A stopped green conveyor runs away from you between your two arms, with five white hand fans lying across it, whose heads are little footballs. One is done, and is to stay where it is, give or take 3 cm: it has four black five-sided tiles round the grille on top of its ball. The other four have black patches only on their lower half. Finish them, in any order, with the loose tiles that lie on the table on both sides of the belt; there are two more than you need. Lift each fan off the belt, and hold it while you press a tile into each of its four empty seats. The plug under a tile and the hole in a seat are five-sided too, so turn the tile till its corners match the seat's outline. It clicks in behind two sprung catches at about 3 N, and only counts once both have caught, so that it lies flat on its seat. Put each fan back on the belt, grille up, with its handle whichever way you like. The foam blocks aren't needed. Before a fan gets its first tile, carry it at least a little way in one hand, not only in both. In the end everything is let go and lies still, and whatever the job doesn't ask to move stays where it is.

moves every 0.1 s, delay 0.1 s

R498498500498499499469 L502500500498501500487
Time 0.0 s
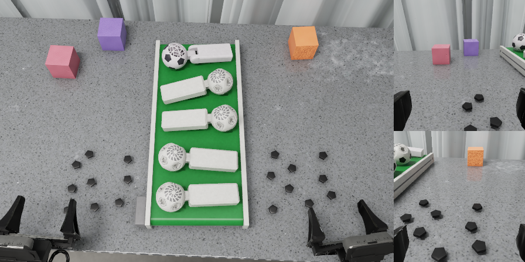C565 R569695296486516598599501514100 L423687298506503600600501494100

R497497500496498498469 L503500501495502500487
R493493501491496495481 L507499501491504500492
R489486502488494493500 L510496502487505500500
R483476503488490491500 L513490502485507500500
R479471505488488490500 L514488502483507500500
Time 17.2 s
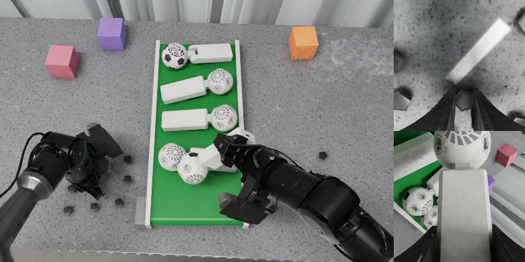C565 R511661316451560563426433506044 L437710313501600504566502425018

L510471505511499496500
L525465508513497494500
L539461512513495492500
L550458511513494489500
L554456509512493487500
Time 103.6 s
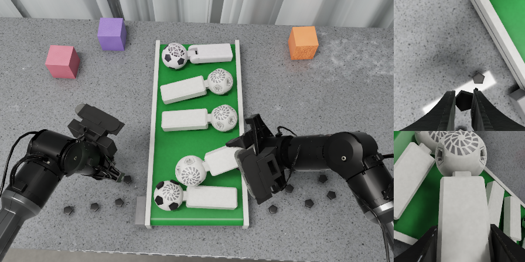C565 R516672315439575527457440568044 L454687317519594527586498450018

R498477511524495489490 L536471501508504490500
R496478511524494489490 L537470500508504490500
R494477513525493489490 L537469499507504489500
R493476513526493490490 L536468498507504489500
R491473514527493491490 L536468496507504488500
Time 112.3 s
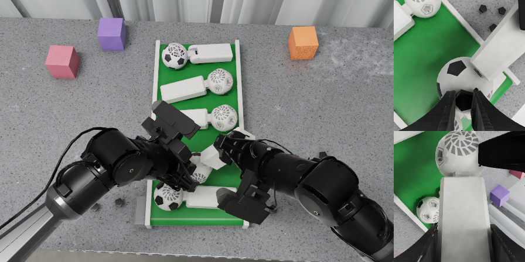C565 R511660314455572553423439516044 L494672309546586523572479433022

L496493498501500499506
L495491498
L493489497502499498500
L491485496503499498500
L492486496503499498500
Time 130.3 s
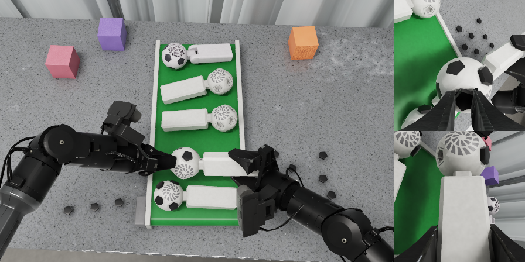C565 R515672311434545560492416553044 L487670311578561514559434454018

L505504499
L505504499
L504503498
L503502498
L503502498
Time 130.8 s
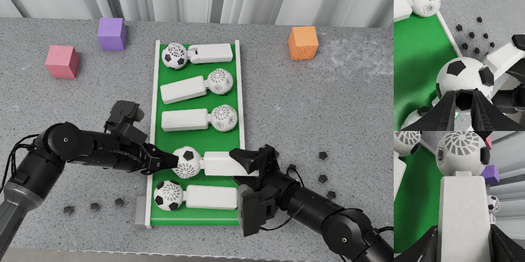C565 R515673311434545561492416554044 L487671312578561513559434455018

L503502498
L503502498
L503502498
L503502498
L503502498
L501500498499501500514
L499499498500500500500
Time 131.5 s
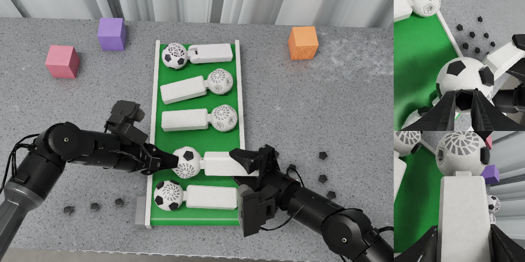C565 R515673311434545560492416554044 L487671312578562512559434454022

L497497498500499500506
L495496497
L492494497501498499500
R501498501 L489492497502497499500
L490493497502498499500
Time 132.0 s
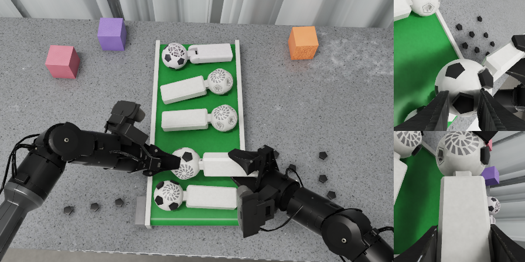C565 R514672311434545560492416553044 L487670311578561513559434454029

L492496498
L494498498
L495499498
L495499498
L495499498
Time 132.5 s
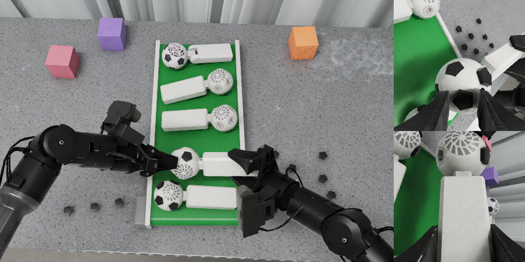C565 R514672311434545560492416553044 L486670311578561514560434454029

L496499498
L498499499
hold
hold
hold
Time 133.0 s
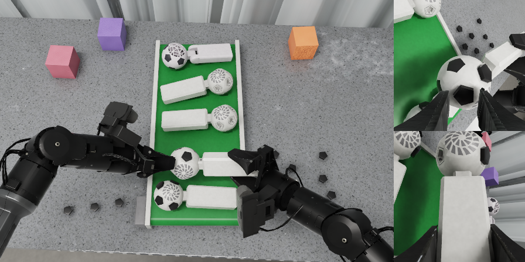C565 R514672311434545560492416553044 L485669311578560515560434454029

L501500498500500500478
L501501497500500500478
L502501497500500500489
L503501499
L505503501499501500500
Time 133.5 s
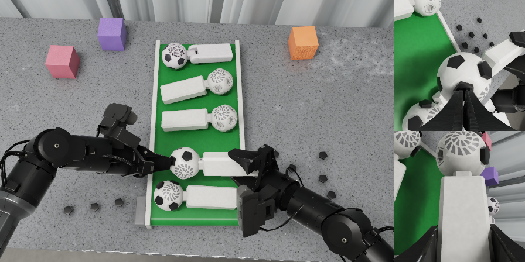C565 R514672311434545560492416553044 L485670310578561515560434454004

L507504501498502501500
L507504502
L508504502
L508504502498502501500
L507504502
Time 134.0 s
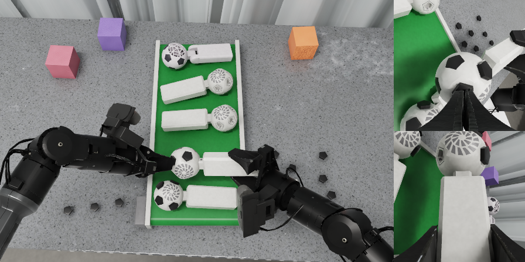C565 R515672311434545560492416554044 L486670310578561513559434454003

L505503502
L504503501
R498499499 L504503501
L504503501
L504502501
L504502501
L503502500
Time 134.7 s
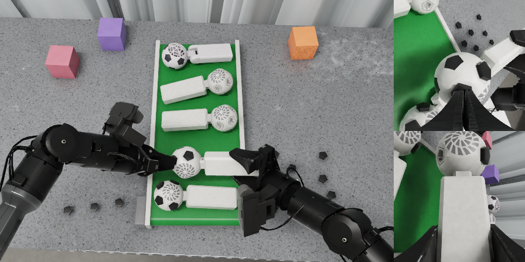C565 R515673311435545561492416553044 L487671311578562512559434454003

R498498499 L502501499
R498498499 L502501499
R498498499 L502501499
R498498499 L496496499502498499500
R499498499 L490491498503496498500
R499498499 L481484498506493497500
L472477499509490496500
R502501502 L470482499509490499534
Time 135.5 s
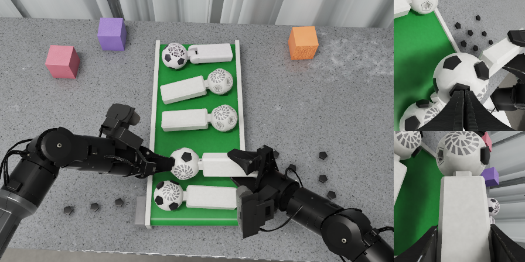C565 R514672311433544560492416553044 L484668309578560517560434454003

R503502502 L471490499508491502534
R503502502 L474509498505495508522
R503502501 L475524498502497513505
R502502501 L473536496501499518500
R502502501 L472540495500500520500
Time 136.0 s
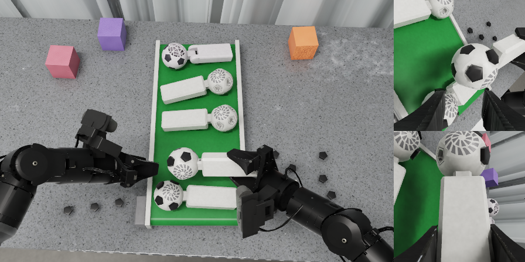C565 R514672311433544560492416553044 L475671307572566523568443453037

R502502501 L476531497501500516500
R502502501 L475530496501501517500
R501502501 L473532495501502519500
L476526496501502516500
L472528496501502517500
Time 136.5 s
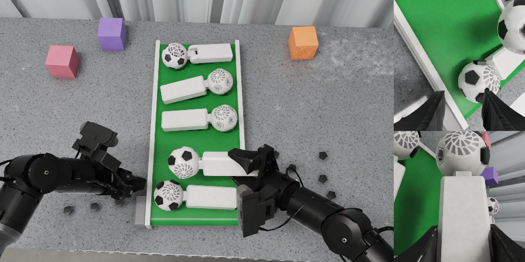C565 R514672311434545560492416554044 L467683304556580520577459451037

L468530495501503520500
L473524496502502516500
L470525496502503518500
L466526496502504521500
L460529496502505524500
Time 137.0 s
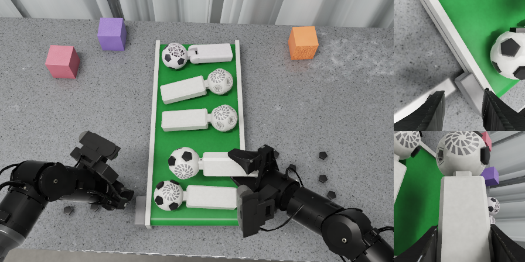C565 R514672311434545560492416554044 L459692301540590517580474446037

L456529496502506526500
L455526496502506526500
L456523497503506525500
L465516499503505519500
L471516500500504516500
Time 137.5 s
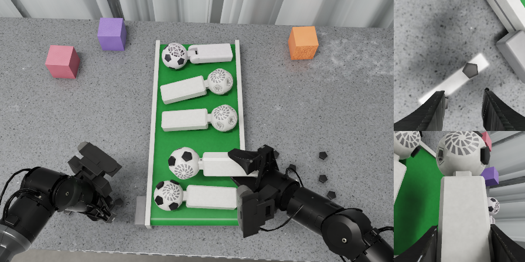C565 R514672311434545560492416553044 L447701299516598514579496439037

L476516502498503514500
L478516502497502513500
L481518502496502512500
L483517502496501510500
L485513502497501509500
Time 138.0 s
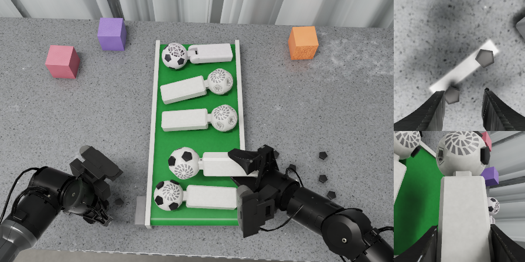C565 R514672311434545560492416553044 L444706298510599509578498437037

L485509503499501508500
L485506503500501507500
L485505503500501507500
L485505503501501507500
L485505503501501507500
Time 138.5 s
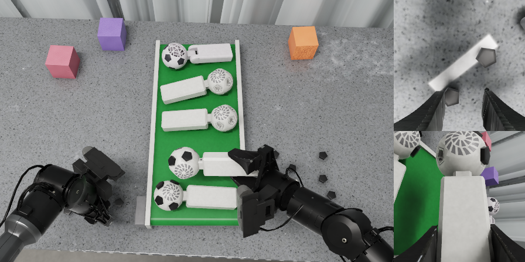C565 R514672311434545560492416553044 L444707298508599507578498437037

L487504503501501506500
L491505502499500504500
L495505501498500503500
L497507500497500502500
L498507500497500502500
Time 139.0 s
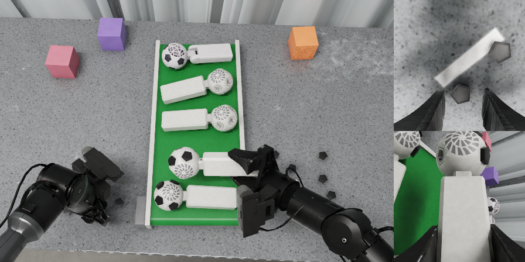C565 R514672311434545560492416553044 L441709298503600505577501436037

L498507500497500502500
L498506500497500502500
L498504500
L498502500
hold
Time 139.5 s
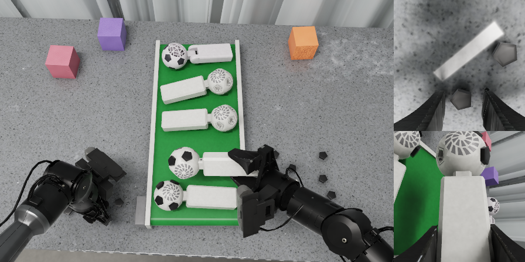C565 R514672311434545560492416553044 L441711298501600502577500436037

hold
hold
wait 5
L500500499500500500476
L500500499500500500476
L500500499500500500487
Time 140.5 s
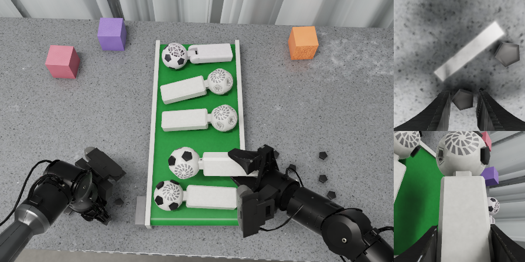C565 R514672311434545560492416553044 L441711299501600502577501436018

hold
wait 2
R499500499497501501490 L500500499500500500506
R498501498495502503490
R496502496490503505490
R495501494487504507490
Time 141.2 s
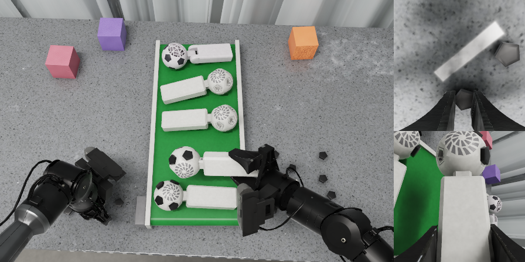C565 R515673311434546560495418558044 L441711298501600502577501436018

R493502492483506509490
R492501491481507510490
R493502491480508510490 L500497500501500500500
R494502491480508510490 L500494501503500499500
R495501492480509510490 L501490501505499498500
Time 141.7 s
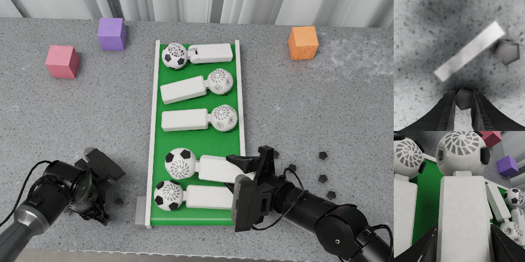C565 R512675308434553554512437577044 L440711298501600503577501436018

R495501493480510509490 L502486503506499497500
R496500494480512509490 L503483504507499496500
R497500495481512509490 L504481505508498495500
R498500495481513508490 L510477509509496494500
R498500496482513508490 L516475513508494492500
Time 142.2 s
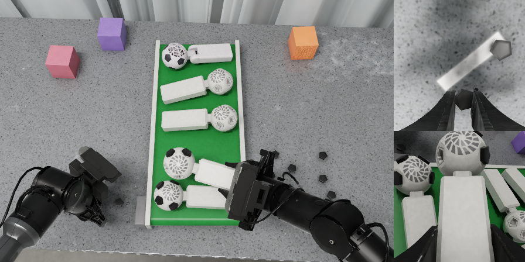C565 R511677305436560548532463588044 L441706299504599512578504437018

R498499496482514508490 L521473516508491491500
R498499497483515508490 L524472517507491490500
R497498497484515508490 L527471517506491488500
R496498497484516508490 L529471517506491488500
R495497497484516507490 L530471516505491487500
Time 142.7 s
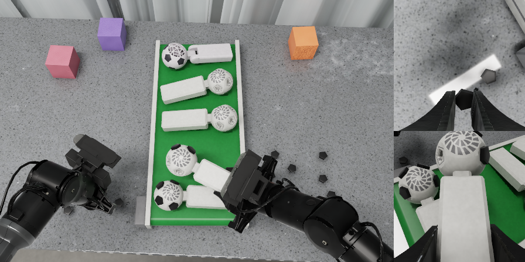C565 R510679303439566544552491585044 L448696304513597522585500448018

R494496497484516507490 L531472515505491487500
R493495497485516507490 L531471515504491487500
R492494497486517508490 L531470515504491486500
R492493498487518508490 L532469514504491486500
R492493499487518507490 L532468513504491485500
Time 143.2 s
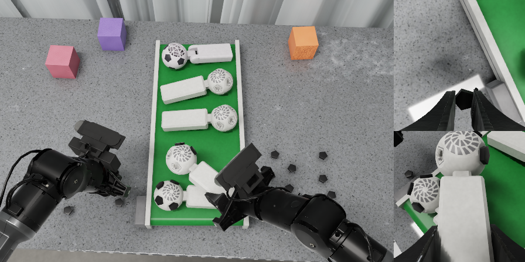C565 R506679300443571541571517569044 L457686309523593528591490460018

R492492500488518507490 L533467511504492485500
R492491500489518507490 L532466511503492484500
R492490501490519508490 L533465509503493484500
R492490501491520508490 L533464509503493484500
R493489502492520508490 L532464507503494484500
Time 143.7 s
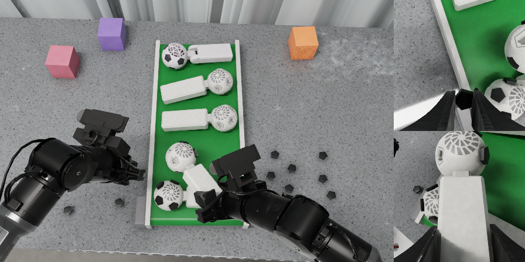C565 R501678298446574540583538542044 L467676312533588533593476471018

R494488503493520508490 L531464506503494484500
R495487505495519507490 L530465505503495484500
R496487505496518507490 L529466505502495484500
R498488506499513505490 L526470504502496486500
R500488506501510504490 L524473504502497487500
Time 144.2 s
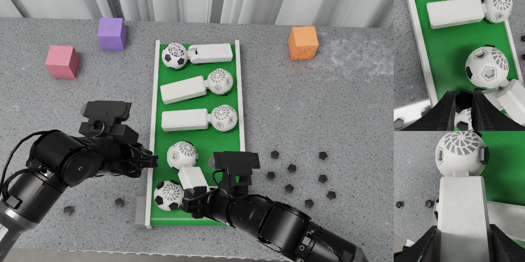C565 R497677297449575542585551513044 L475667313542583536590463479018

R503489507504505501490 L523480505502498490500
R505489507505503500490 L522485506501499491500
R505490507506501499490 L522491507500500493500
R505490507506500498490 L521493508500501494500
R505490507507500498490 L520496508501502495500
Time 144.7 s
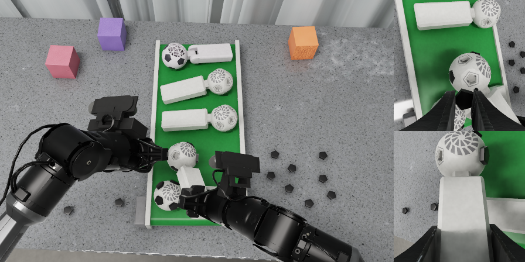C565 R496677297449575543584553508044 L480667314544583534590459483018

R506490507507500498490 L519497507501502496500
R505492506506500499490 L516494506502501496500
R504493504504500500490 L516492506502501495500
R503494502 L514491506503501495500
R502496501 L514492506503501495500
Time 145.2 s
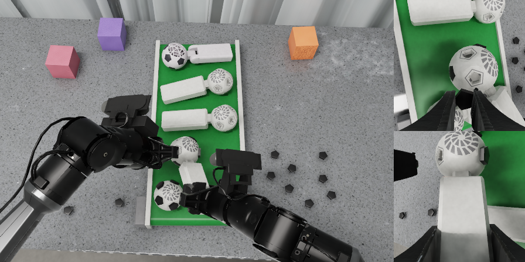C565 R498675299451573547585551510044 L483671315543586529590461484018

R501497500 L514492505503501495500
L514492506503501495500
L514491506503501495500
L513488505504501495500
L512486504505501494500
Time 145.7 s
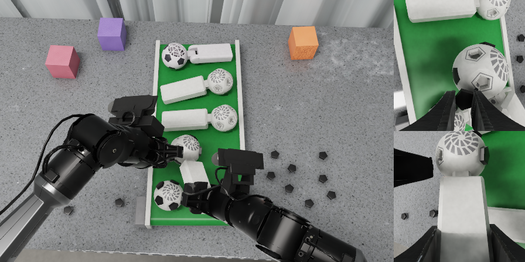C565 R498674299450573547585551511044 L484674316541587527591462484018

L510484504505501494500
L509484505505500494500
L509484505505500494500
L509484504505500494500
L509486504504500494500
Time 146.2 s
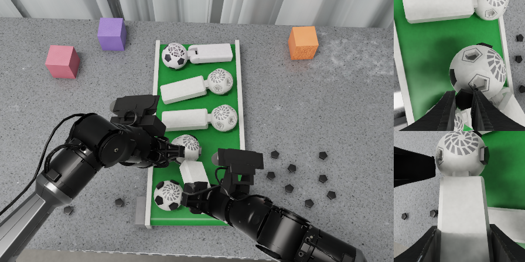C565 R498674299450573547585551511044 L485673316542586528591461483018

L507490502503500495500
L504493501502500497500
L502496500
L500497499
L500498500
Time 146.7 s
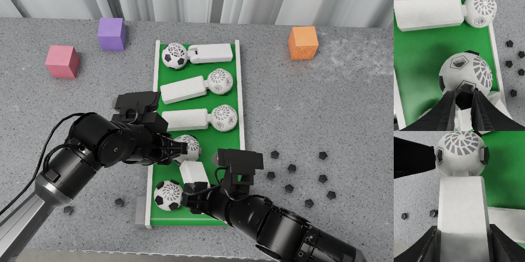C565 R498674299450573547585551511044 L487671317545584530589458483018

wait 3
L501500500500501500500
L502501501501502501500
L502502502
L502503502500502501500
L502505502
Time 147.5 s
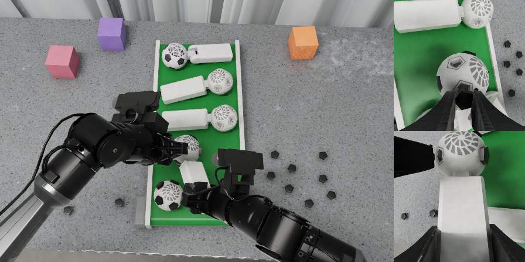C565 R498674299450573547585551511044 L488671317546584530589458481018

L502505502
L502506502
L502507502
L502507502
L502507502
L502508502498501502500
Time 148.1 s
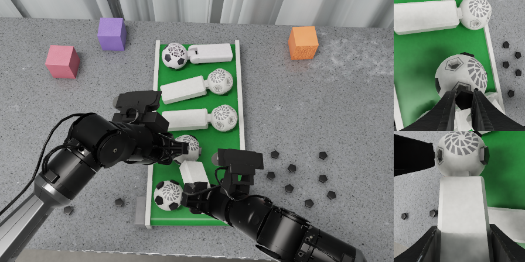C565 R498674299450573547585551511044 L488670317546583530589458481018

L502508502498501502500
L501506501
L500503500
L500501500
hold
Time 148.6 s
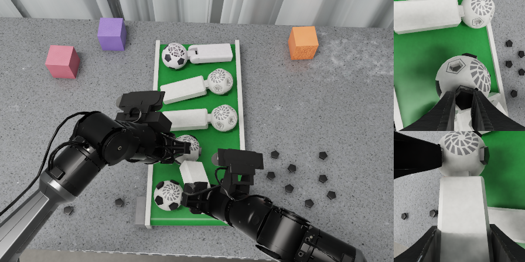C565 R498674299450573547585551511044 L488672318545584529589459480018

L500502500
L501502500
L501503500499500501500
L502504501
L503505501498500501500
L503506502
L503506501498500501500
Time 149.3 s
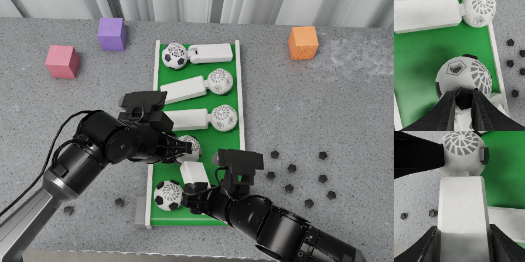C565 R498675299451573547585551510044 L489674318545585528589460481018

R499498500 L503505501
R498498500 L502504501
R498497500 L501504501
R498497500 L501503500
R498497500 L501503500
R498497500 L501503500
R498497500 L500503500
R498498500 L500503500
R498498500 L500502500
R498498500 L500502500
R498498500 L501502500
R498498500
R498498500
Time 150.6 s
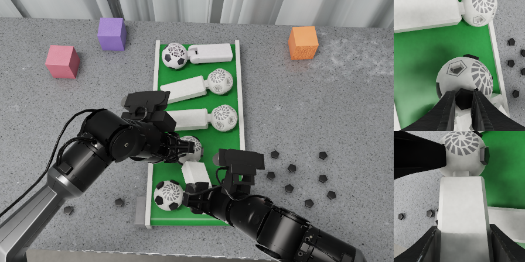C565 R499675299451574547586550510044 L490675318544586527589460481018

R498498500
R498498500 L498498500501500500514
R498498500 L497495499
R499499500 L496493498501500499506
L495492498
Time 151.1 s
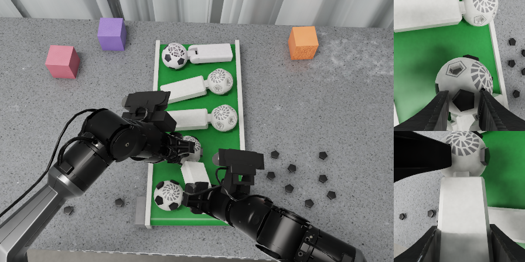C565 R498675299451573547585551510044 L490675319544586527590460481030

L494489497503500499500
L492486495503499498500
L493487496503499498500
L494489496
R502503500 L496492496
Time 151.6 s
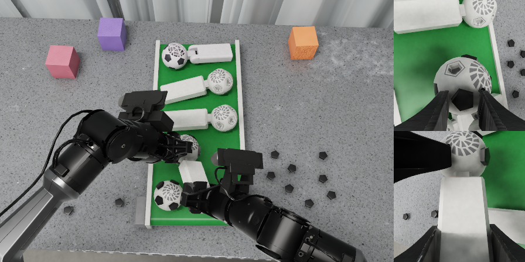C565 R497674299449572548585552512044 L489673318545585528589459481030

R503503500 L496493497
R503503500 L496493497
R503503500 L496493497
R503504500 L497494498
R503504500 L497496499
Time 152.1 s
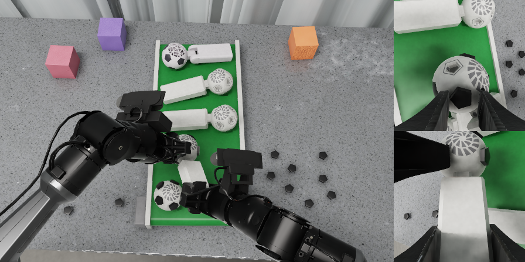C565 R497674299449572548584552512044 L488672318545584529589459481029

R503504500 L498498499
R503504500
R503504500
R503503500
R502503500
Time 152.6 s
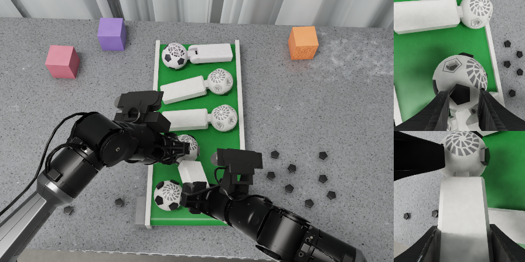C565 R497674299449572547585552512044 L488671317546584530589459481029

R501502500
hold
hold
L499501500499500500477
L499503499499499500477
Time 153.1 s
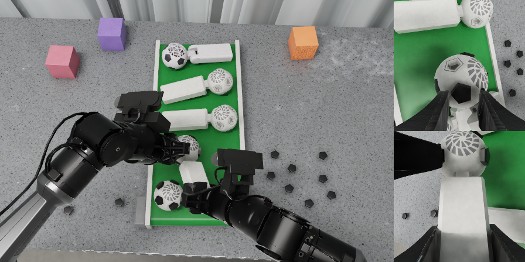C565 R498674299450572547585551511044 L488671317546584529589459481018

L500504499499500500489
L501504500
L504504502499500501500
L505505503
L505506504
